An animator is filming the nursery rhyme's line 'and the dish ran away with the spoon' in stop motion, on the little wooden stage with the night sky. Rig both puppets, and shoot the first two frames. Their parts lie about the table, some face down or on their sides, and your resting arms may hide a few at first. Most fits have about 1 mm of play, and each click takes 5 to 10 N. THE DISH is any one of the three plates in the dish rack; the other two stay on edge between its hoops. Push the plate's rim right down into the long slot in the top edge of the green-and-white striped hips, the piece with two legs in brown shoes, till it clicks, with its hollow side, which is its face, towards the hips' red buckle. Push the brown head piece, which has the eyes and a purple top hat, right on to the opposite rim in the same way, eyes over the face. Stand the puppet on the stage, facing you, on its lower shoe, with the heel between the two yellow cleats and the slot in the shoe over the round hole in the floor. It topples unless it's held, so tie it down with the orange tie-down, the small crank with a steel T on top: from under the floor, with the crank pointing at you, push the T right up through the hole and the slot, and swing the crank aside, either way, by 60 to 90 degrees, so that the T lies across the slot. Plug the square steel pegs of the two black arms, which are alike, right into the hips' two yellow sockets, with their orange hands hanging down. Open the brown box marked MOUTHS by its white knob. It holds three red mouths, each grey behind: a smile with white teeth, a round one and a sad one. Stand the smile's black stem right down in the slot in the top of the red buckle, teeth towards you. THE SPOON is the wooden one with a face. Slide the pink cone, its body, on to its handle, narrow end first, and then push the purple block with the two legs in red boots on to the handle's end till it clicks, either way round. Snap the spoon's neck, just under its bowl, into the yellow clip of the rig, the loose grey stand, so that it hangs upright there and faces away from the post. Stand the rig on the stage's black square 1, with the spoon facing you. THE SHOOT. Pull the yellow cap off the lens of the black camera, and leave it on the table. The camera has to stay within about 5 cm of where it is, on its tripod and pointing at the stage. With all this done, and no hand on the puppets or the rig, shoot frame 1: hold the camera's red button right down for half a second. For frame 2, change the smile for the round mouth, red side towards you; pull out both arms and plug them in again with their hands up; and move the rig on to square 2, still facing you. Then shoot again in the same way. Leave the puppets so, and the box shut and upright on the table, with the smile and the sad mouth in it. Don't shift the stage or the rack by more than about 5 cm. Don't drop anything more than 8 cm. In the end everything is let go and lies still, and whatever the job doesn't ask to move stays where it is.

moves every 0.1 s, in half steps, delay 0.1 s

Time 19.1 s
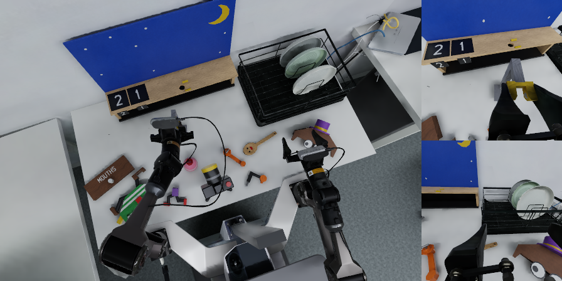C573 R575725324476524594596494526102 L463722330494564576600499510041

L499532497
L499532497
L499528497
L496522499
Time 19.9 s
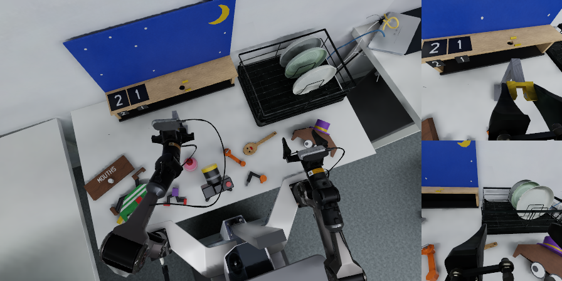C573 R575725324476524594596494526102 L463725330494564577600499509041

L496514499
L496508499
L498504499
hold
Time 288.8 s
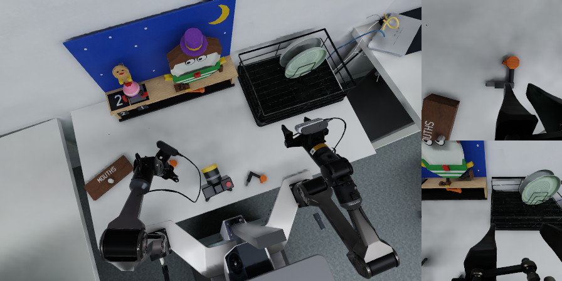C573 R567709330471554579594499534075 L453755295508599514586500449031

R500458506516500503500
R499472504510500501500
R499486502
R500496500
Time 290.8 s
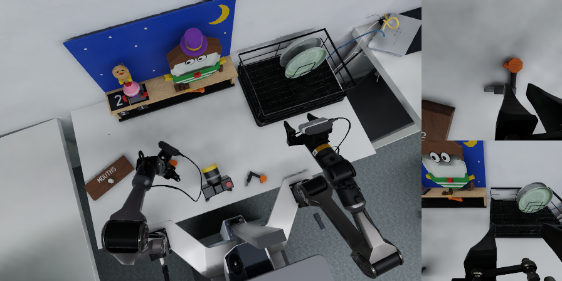C573 R567703330471546584594498534075 L454761296508599513586499450031

L503526503
L503520503
L503518503
L504520501
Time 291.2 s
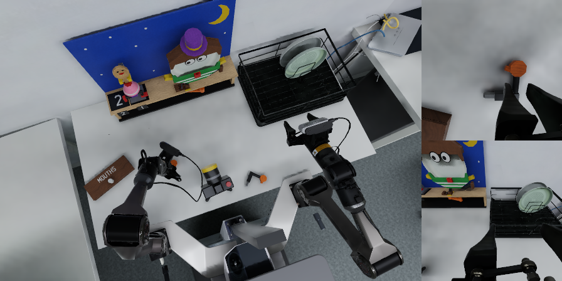C573 R567703330471546584594498534075 L454765296508599513586499450031

L502522501
L502518501
L502510501
L501506498
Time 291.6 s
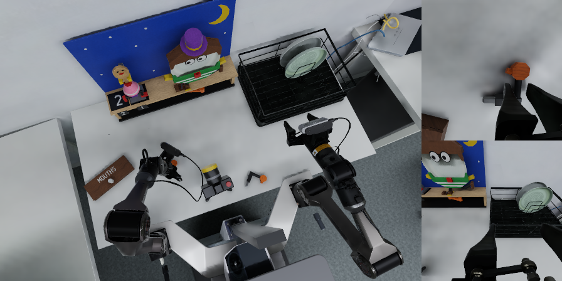C573 R567703330471546584594498534075 L454767297508599513586499450031

L501504498
L501504498
hold
hold
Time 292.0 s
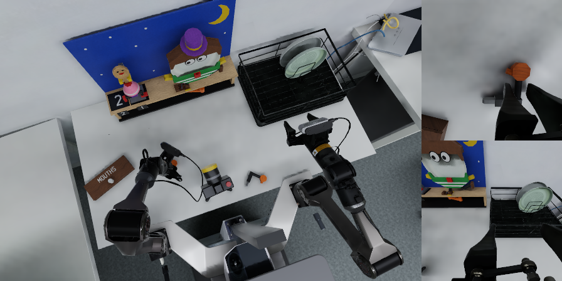C573 R567703330471546584594498534075 L454767297508599513586500449031

hold
hold
hold
hold
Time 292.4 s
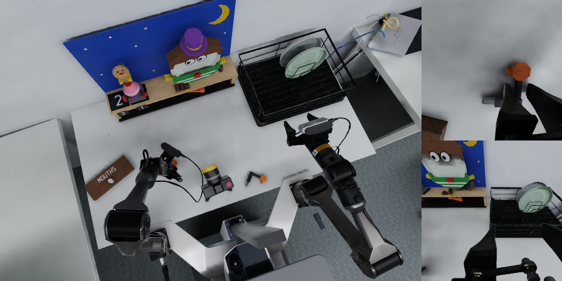C573 R567703330471546584594498534075 L454767297508599514586500449031

L500500500500500500469
L500500500500500500469
L500500500500500500482
L500500500500500500491
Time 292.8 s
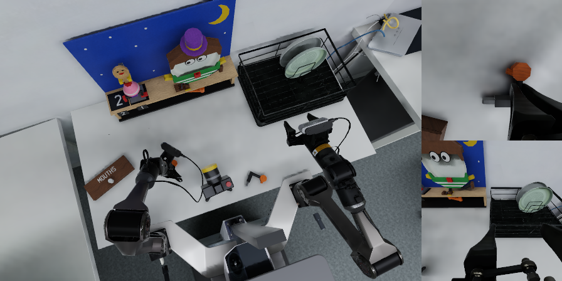C573 R567703330471546584594498534075 L455767297508599514586500449010

L500500500500500500491
L500500500500500500491
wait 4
L500472500
L499444502
L501430509502488494491
L498426516505476491491
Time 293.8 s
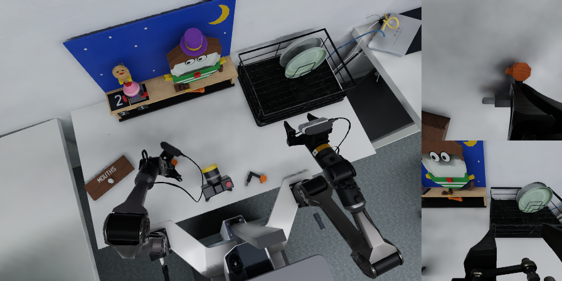C573 R567703330471546584594498534075 L455762297509598515587499450010

L498442525507464486491
L499454534510456482491
L501462539512452479491
L503464541514452479491
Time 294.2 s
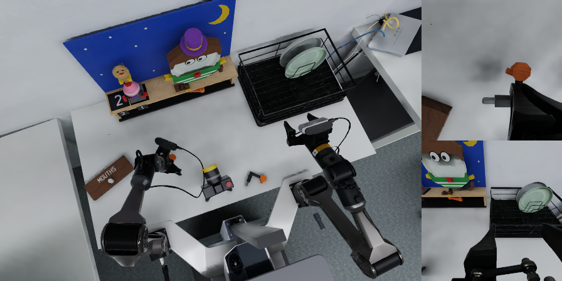C573 R567703330471546584594498534075 L456756301514597520594493468010

L504462548516452478491
L504458554519452477491
L504456556519452477491
L504454556519454477491
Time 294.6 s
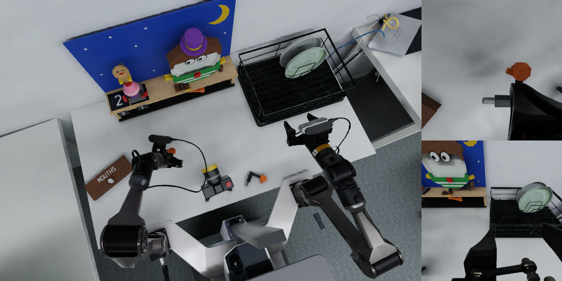C573 R567703330471546584594498534075 L457752306518594528598485488010

L504454556519454477491
L504452556519454475491
L504452556519454475491
L505450557520454473491
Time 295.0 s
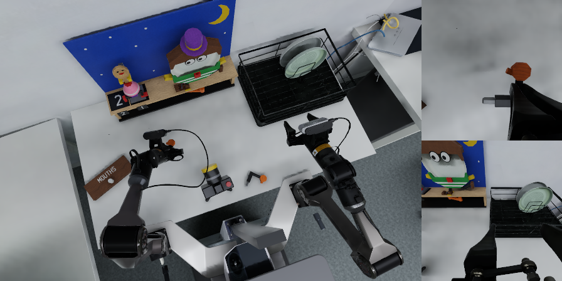C573 R567703330471546584594498534075 L459748313521589540596473510010

L505448557518454472491
L505448557518456472491
L506446555518458472491
L507448553519458471491
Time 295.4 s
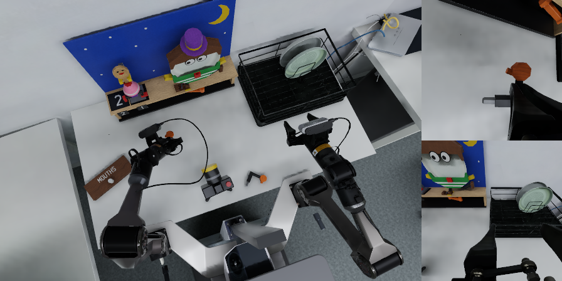C573 R567703330471546584594498534075 L459743321521583551586459531010

L507450553519458471491
L505450553519458471491
L505450553518458468491
L504450550518460468491
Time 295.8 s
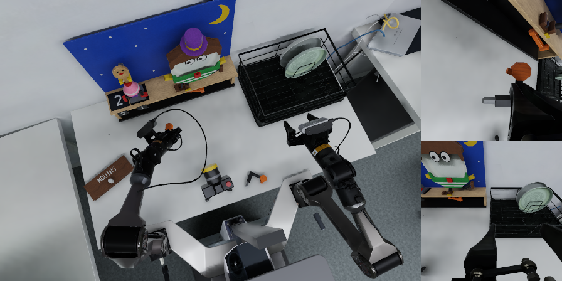C573 R567703330471546584594498534075 L461736329520575563567443546010

L502452549518460468491
L501454547516462467491
L500464536512474477491
L498474523509486486491
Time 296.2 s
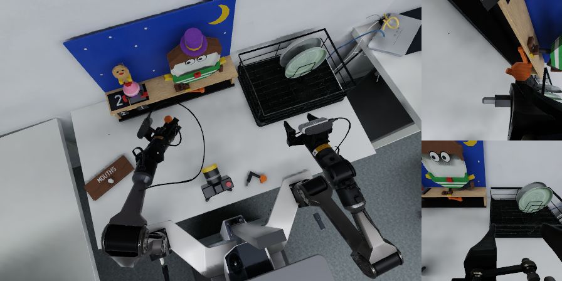C573 R567703330471546584594498534075 L461731335518567572547430554010

L500482513506494496491
L499486510
L497486508
L497486509
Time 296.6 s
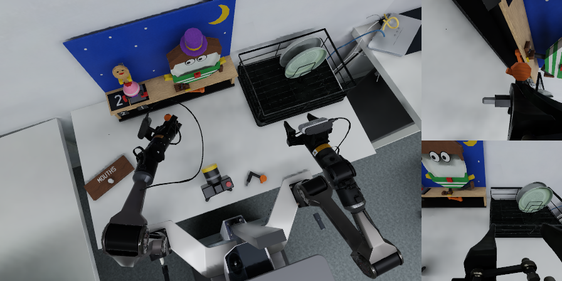C573 R567703330471546584594498534075 L462731336518566573543428555011

L497488508
L498492506
L499496502
hold
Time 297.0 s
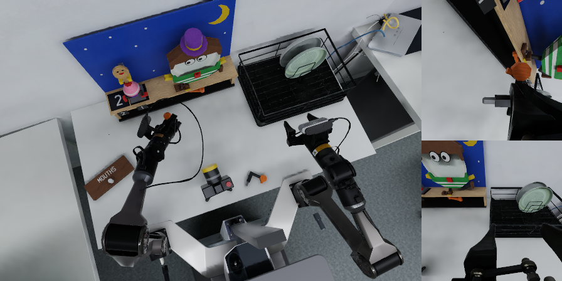C573 R567703330471546584594498534075 L461729337517565574543428554011

hold
hold
L500490511504490489491
L500478523508478477491
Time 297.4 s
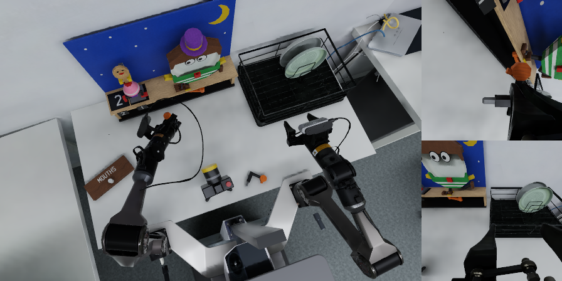C573 R567703330471546584594498534075 L461729337517565574543427554011

L500470532511468468491
L499470534513464464491
L498474531511464462491
L498476531509466461491
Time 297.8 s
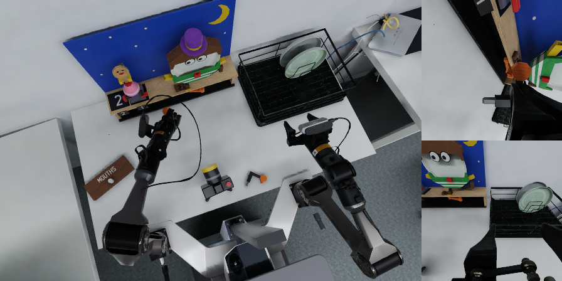C573 R567703330471546584594498534075 L461724342513557581521418554011

L493474532511466462491
L489472532513464462491
L488472530513464462491
L486474529514464460491
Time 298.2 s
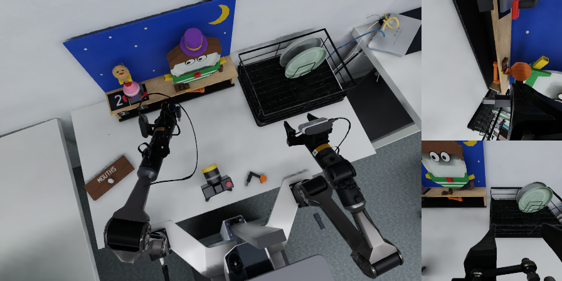C573 R567703330471546584594498534075 L460719347507548587494413549011

L484478526512466460491
L484478526512466460491
L483480526514468460491
L479480524514468460491
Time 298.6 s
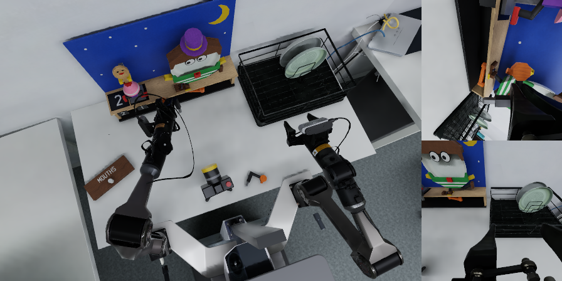C573 R567703330471546584594498534075 L458715352500541591468413539011

L477482524516468461491
L475484523515470463491
L473484522517470464491
L469486521517470464491
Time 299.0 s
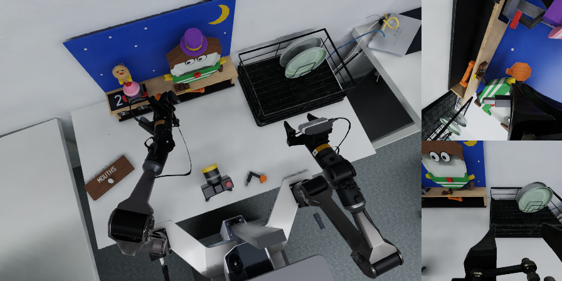C573 R567703330471546584594498534075 L454713355492534594448419526011

L467486520517468464491
L466488520518468462491
L462490518518468462491
L458492517520468462491
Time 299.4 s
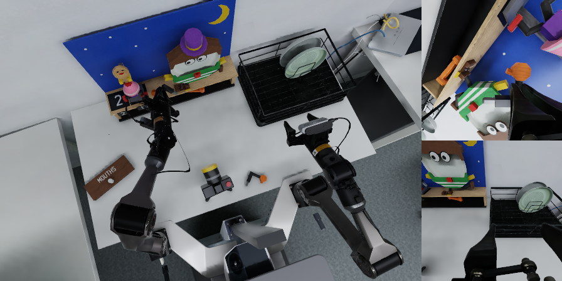C573 R567703330471546584594498534075 L449710359480527594428430505011

L454492516521470463491
L450494514521470465491
L461498510515478476491
L463498508511480481491
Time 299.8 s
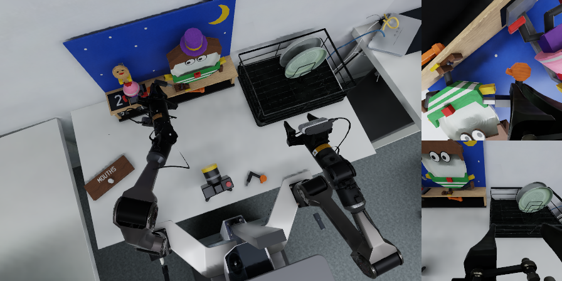C573 R567703330471547584594498534075 L443709362471520593418445486011

L464500506510482482491
L465502505510482482491
L465502503510484484491
L470502502507488487491
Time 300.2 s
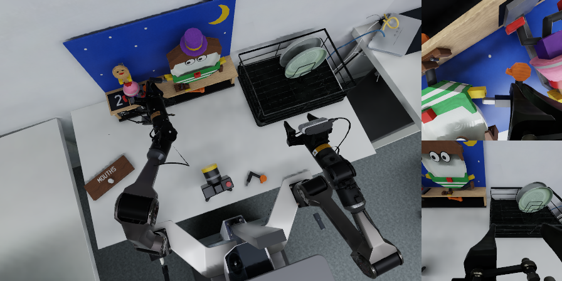C573 R567703330471547584594498534075 L440708363465518592415453477011

L477506505507488487491
L484510509509486486491
L488514511509484486491
L491512507506488489491
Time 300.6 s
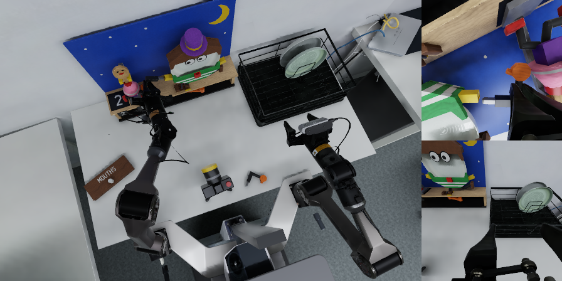C573 R567703330471547584594498534075 L437709365460516590415457470011

L497508503503494492491
hold
hold
hold
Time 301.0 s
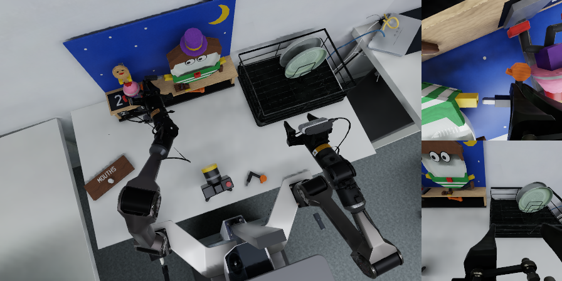C573 R567703330471547584594498534075 L436710365458515589414461466011

L498502499
hold
hold
hold
hold
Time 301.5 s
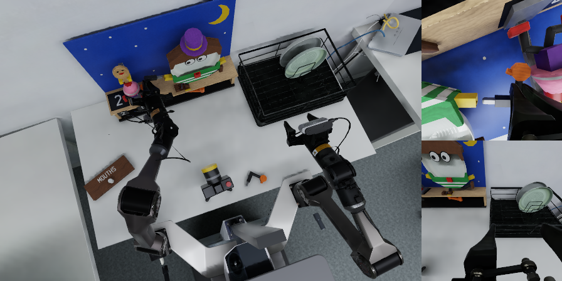C573 R567703330471547584594498534075 L436710365457516589414462466011

L501502498502500501491
L501504498
L501506496504500501491
L503508497
L507510498
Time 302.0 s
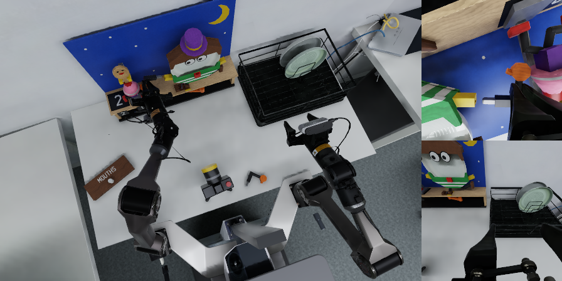C573 R567703330471547584594498534075 L436710365457514589414463464011

L509508499
L510508501
L512508502
L512508502
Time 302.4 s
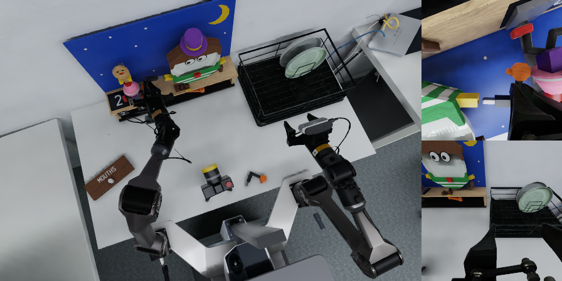C573 R567703330471547584594498534075 L437711365457514589414464464011

L512506502
L509504503
L509504503
L506502502
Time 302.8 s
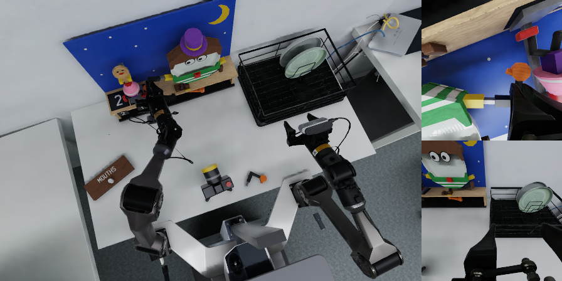C573 R567703330471547584594498534075 L439712366457514589414463465011

hold
hold
hold
hold
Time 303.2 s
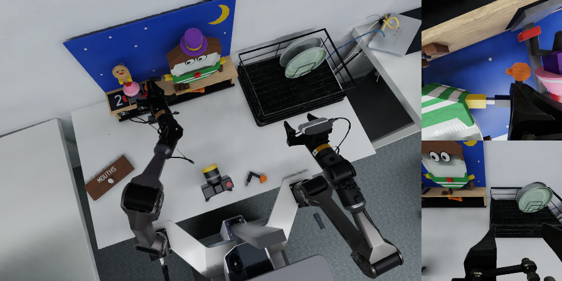C573 R567703330471547584594498534075 L439712366457514589414462465011

hold
hold
L506502502
L509502505
L511504506
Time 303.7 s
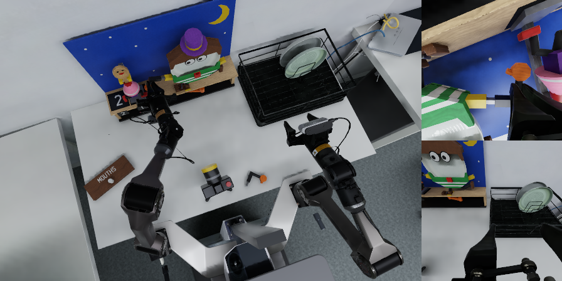C573 R567703330471547584594498534075 L440712366457514589414462465011

L511506504
L511506504
L511506504
L511506506
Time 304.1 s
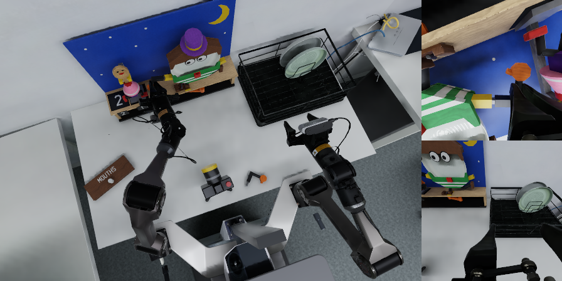C573 R567703330471547584594498534075 L442713367457514589414462465011

L511506506
L508504503
L508502503
L508502503
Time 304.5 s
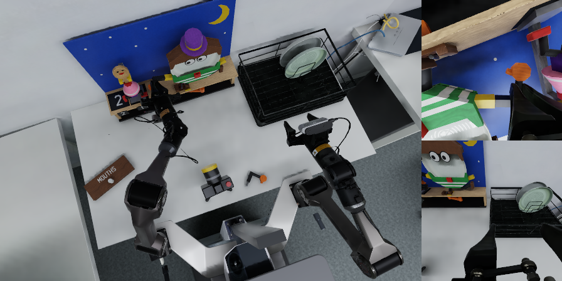C573 R567703330471547584594498534075 L442714367456513589415462464011

L508502503
L508502503
L508502503
L506502502
L506502502
L506502502
L506502502
L506502502
L506502502
L506502502
L506502502
L504502501
L504502501
L504502501
L504502501
L504502501
L504502501
L504502501
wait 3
R488522485490490492460 L498500499500500500526
